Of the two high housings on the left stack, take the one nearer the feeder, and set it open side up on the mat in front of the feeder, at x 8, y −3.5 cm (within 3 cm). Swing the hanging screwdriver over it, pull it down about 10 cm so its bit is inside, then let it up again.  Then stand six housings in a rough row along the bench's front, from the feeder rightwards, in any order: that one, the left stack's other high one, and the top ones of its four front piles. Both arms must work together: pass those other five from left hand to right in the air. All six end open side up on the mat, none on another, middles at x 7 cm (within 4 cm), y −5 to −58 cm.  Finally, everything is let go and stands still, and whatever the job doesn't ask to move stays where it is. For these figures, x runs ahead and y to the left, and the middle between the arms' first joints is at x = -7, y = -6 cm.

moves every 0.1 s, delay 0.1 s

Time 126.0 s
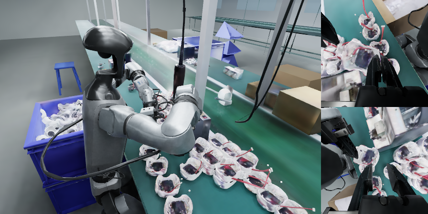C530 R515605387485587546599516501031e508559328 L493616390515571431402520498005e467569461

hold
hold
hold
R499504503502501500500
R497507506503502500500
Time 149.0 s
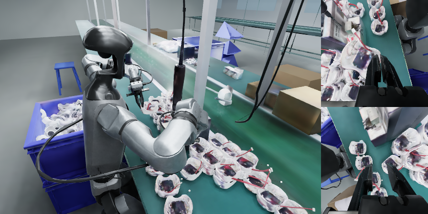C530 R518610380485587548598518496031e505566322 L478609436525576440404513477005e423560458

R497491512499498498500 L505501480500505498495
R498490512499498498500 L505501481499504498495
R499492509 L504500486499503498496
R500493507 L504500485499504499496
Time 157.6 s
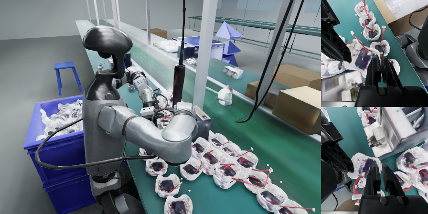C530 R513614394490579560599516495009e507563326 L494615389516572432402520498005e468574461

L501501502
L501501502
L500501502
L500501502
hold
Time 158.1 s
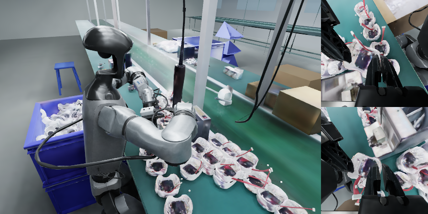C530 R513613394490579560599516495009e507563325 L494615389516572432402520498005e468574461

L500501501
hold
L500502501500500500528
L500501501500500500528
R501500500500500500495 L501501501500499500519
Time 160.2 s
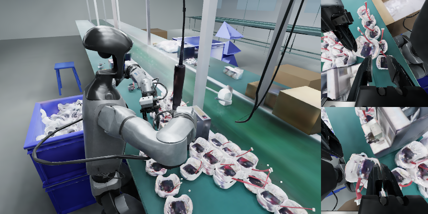C530 R515614389492578562598517492004e503562322 L492607395516572432402519497031e461568464

R503501488 L500500504
R502502488502501500496 L500501505500499501500
R502502486502502501496 L500501505
R504502484501503501496 L500501507499499501500
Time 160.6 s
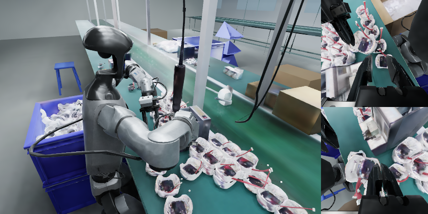C530 R516614384494577564598516489004e499560319 L492607396514572432402517498031e459568464

R504502485502502501496 L501500507
R504503484502502501496 L501500507499499501500
R505503483502503501496 L501500507
R505502484501503501496 L501501508500499502500
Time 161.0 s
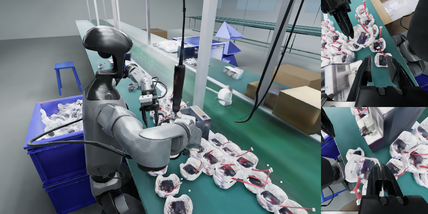C530 R519614379497575566598517486004e495557317 L491607398513572432401516497031e456568465

R504502485501503501496 L501501507
R504503484501503501496 L502501508500499502500
R504503483501503501496 L501501508
R505503482502503501496 L501501508499498502500
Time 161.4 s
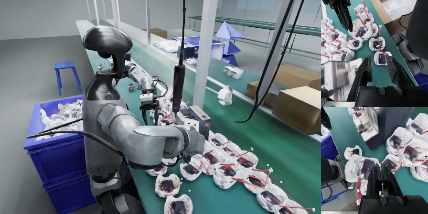C530 R521615374499574567597517483004e492555316 L491607400512572431401514497031e454568466

R505503482502504501496 L500501508
R505503482501504501496 L501501508
R505503482501504501496 L501501508500499502500
R505503482501504501496 L501502508
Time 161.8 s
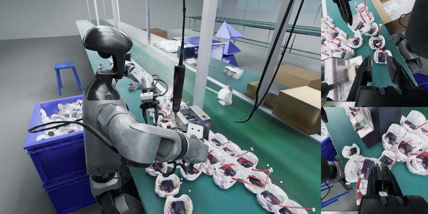C530 R523615369501572569596517480004e490554316 L491606402512571431401513497031e452568466

R504503482501504501496 L500502508
R504503482501503501496 L500502508499499502500
R504503481501504501496 L500501508
R505504481501504501496 L501501508499498502500
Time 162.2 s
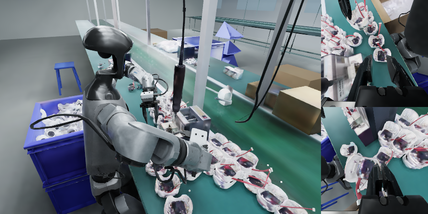C530 R524616364504571570596517477004e489553315 L491607404511571430401512496031e450568466

R505503480501504501496 L500501508
R505503480501504501496 L500502508500498502500
R504503481501505501496 L500502508
R505503481502505501496 L500502508500499503500
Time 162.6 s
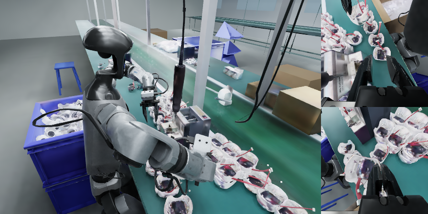C530 R527616358506570571595517474004e489554315 L491606407511571430401510495031e448567466

R505502481502505501496 L500501508
R505503481501505501496 L500501508
R504503481501505502496 L500502508499498502500
R505503481501505502496 L500502508
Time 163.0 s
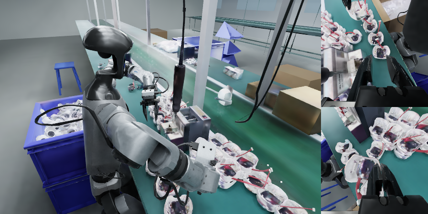C530 R529617353510568573594518471004e489554315 L490606409510571430400508495031e447567466

R505503480502505502496 L500502508
R505503480502505502496 L500501508500499502500
R505503479501505501496 L500501508
R505503479501505501496 L500501508500499503500
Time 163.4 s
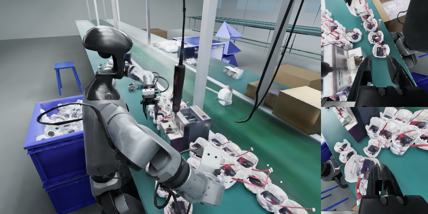C530 R531617347512566574593519468004e490556315 L490606411509570430400507494031e445567466

R505503480501505501496 L500501508
R505502479501505501496 L499502508499498502500
R505502479501505501496 L499502508
R505502478501506501496 L500502508499498502500
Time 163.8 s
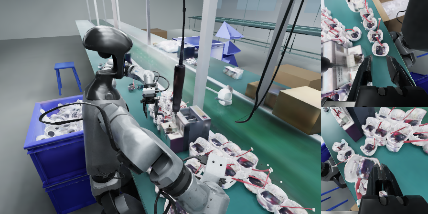C530 R533618342514564575592520466004e491558315 L490607413509570429400505493031e444567466

R505502478501506501496 L500501508
R505502477500506501496 L500501509500499503500
R505502477500505501496 L499501509
R505502477500505501496 L500502508
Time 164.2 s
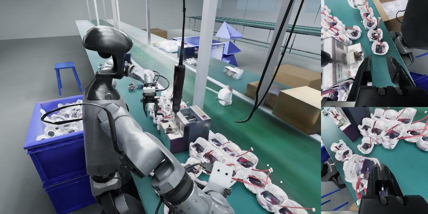C530 R535618337517562576590521462004e493561315 L490606416507570429400503493031e443567466

R505502478500505501496 L499501507499499502500
R504502477500507501496 L500501508
R503502476499508501496 L500501508
R503501475499508501496 L500501507500498502500
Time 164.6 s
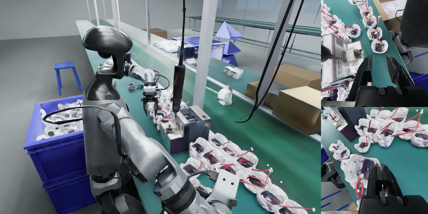C530 R537619332521561576588522458004e494564315 L490606417506570429400502493031e443567466

R503501476498508501496 L499502507
R503502475498508501496 L499502507
R502502475498508502496e495509495 L499501507499498502500
R501502478498507502496e494509495 L500501506
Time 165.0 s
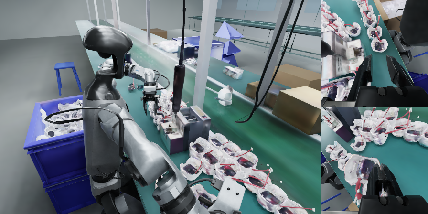C530 R537621325525561575584524452004e494566314 L489607419506570429400501492031e442567466

R503497481498508500496 L500501506
R506494483497508499496 L500501505
R503498479496511501496 L499501505
R503499475495512502496 L499501505500499502500
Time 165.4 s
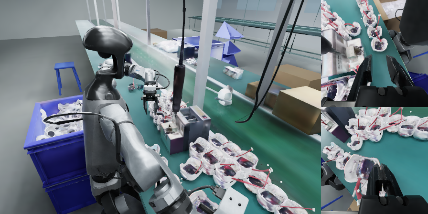C530 R538621321531562572580524445004e492568313 L489607420506569428400500492031e442567466

R501500477495510502496 L499501505
R500500476495511502496 L500501504
R497502476495512503496 L500501502
R497501474494513503496 L500501502
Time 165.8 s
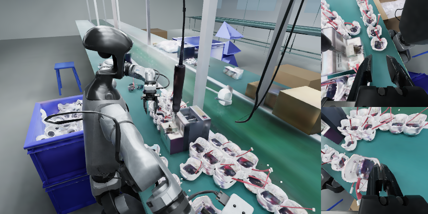C530 R539621315538565566573523436004e491568313 L489607421505569428400499492031e441567466

R498501474494512503496e491497496
R499500480496509502496e492499496
R502498482496508501496
R504496483496509500496
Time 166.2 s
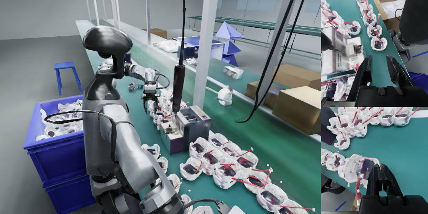C530 R538622310543567560565523427004e490568312 L489607421505569428400499492031e441567466

R499500478495511502496
R498500475495512502496
R499499481496509502496
R498499479495510503496
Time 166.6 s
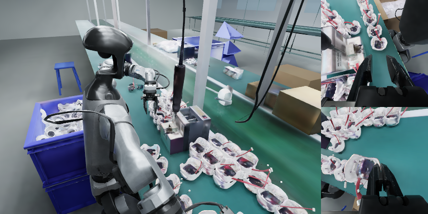C530 R539622305549569553557521420004e489567311 L489607422505569428400499491031e441567466

R496501477494511504496
R497500475494512503496e493498497
R499498476495511502496e493499497
R501497482496508501496
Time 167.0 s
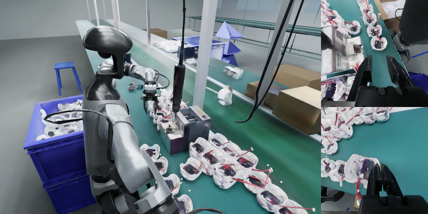C530 R537623298552573544545520413004e488567311 L489607422505569428400499491031e441567466

R502497483496508501496
R498500480495510503496
R496501476494512503496
R496501475494513503496
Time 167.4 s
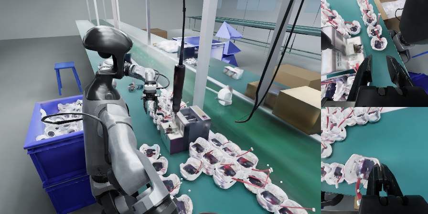C530 R538623294556574537536518409004e487567310 L489607422505569428400499491031e441567466

R498501475494514503496
R497502476493516504496e494496498
R497502477493515504496e494495498
R499504484495509503496
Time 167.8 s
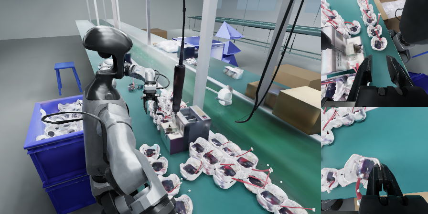C530 R537625286558579521519512403004e486568310 L489607422505569428400499491031e441567466

R504507489498505500497
R496512482497504503497
R491515479495504504497
R490513479495504505497
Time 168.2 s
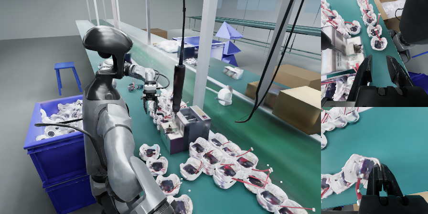C530 R540628285561576520516514402004e486572310 L489607422505569428400499491031e441567466

R489514483495503505497
R491515487496502504497
R490516489496501504497
R492515490496500504497
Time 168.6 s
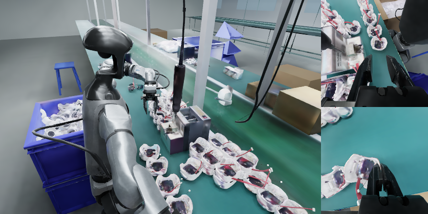C530 R540634284561577519514514402004e488579311 L489607422505569428400499491031e441567466

R491512489496500504497
R490510488495501504497
R489505487495501504497
R491502489496501504496
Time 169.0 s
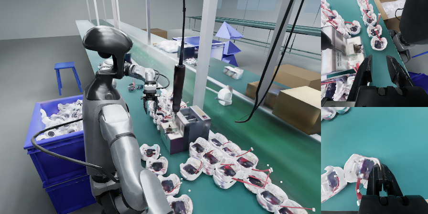C530 R540637284561577519514514402004e491584314 L489607422505569428400499491031e441567466

R491502490496501504528
R491502491496501504528
R492501492497500503520
R494500492497500503500
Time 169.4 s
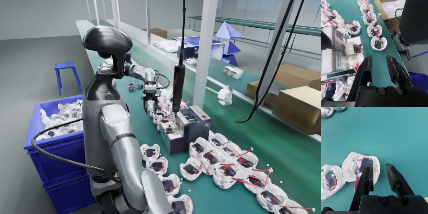C530 R539638283560578518513512402031e491585314 L489607422505569428400499491031e441567466

R495499493498500502500
R497499496
hold
hold
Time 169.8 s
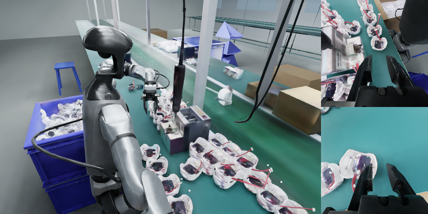C530 R538638281559579516513510401031e491585314 L489607422505569428400499491031e441567466

hold
R499494499
R499488499
R499488499e485479487
R499488501e482475486
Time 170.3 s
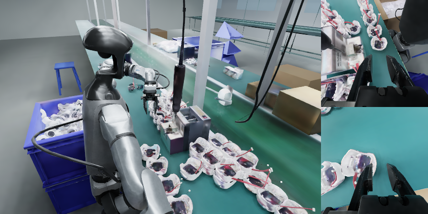C530 R537636281558580517513512402031e490582313 L489607422505569428400499491031e441567466

R504483503e484473488
R510479508501499496500
R508482509503500496500
R502489505503501498500
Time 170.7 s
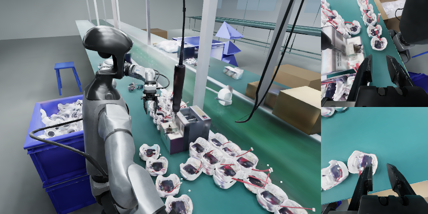C530 R535630280556581515513509401031e485575310 L489607422505569428400499491031e441567466

R506486505502500497500
R505486503502500497500
R503485502
R503486503
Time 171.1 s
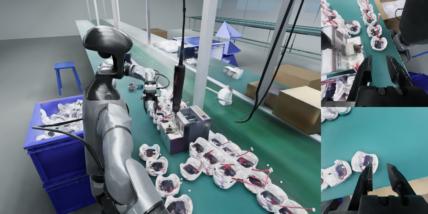C530 R535626280557580515513509401031e484571309 L489607422505569428400499491031e441567466

R504487503
R504488504
R503489503
R503490503
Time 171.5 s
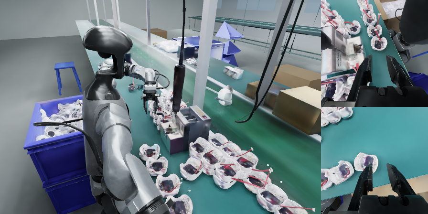C530 R534622280557581515513509401031e484568309 L489607422505569428400499491031e441567466

R505490503
R504492502
R503493502
R502494501
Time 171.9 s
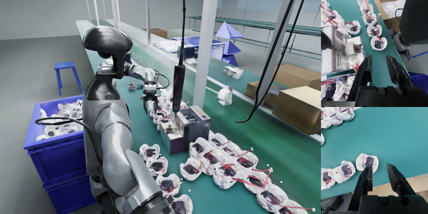C530 R535620280558580516513510401031e484566309 L489607422505569428400499491031e441567466

R502493502
R503493502
R503493502e494499498
R503493502e493500497
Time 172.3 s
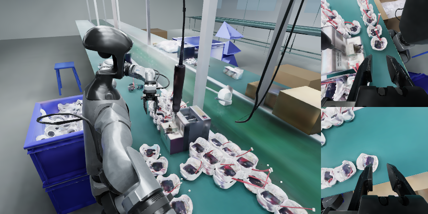C530 R535618280558580516513510401031e483564309 L489607422505569428400499491031e441567466

R501493501
R503493501
R502494501
R502493501
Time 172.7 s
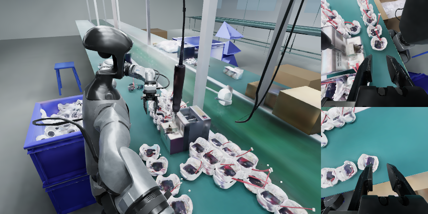C530 R535616280558580516513510401031e482564309 L489607422505569428400499491031e441567466

R501493500
R503495502
R504496502
R502498501
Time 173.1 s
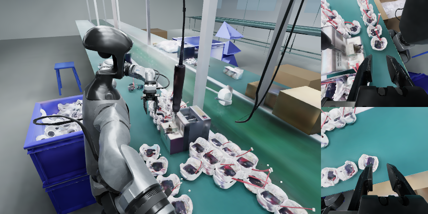C530 R535615280558580516513510401031e482563309 L489607422505569428400499491031e441567466

R501498500
R502498501
R502498501
hold
hold
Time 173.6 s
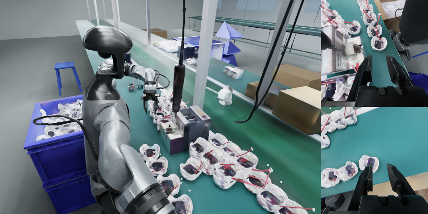C530 R535614280559579516513511401031e482563309 L489607422505569428400499491031e441567466

hold
hold
hold
hold
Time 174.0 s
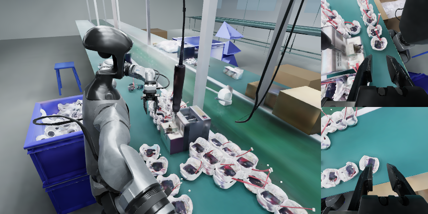C530 R535614281559579517513511401031e482563309 L489607422505569428400499491031e441567466

hold
hold
hold
hold
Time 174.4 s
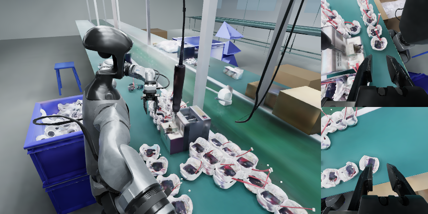C530 R535614280559579517513511401031e482563309 L489607422505569428400499491031e441567466

hold
hold
hold
hold
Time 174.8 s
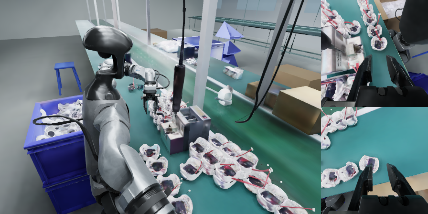C530 R535615280559579517513511401031e482563309 L489607422505569428400499491031e441567466

done
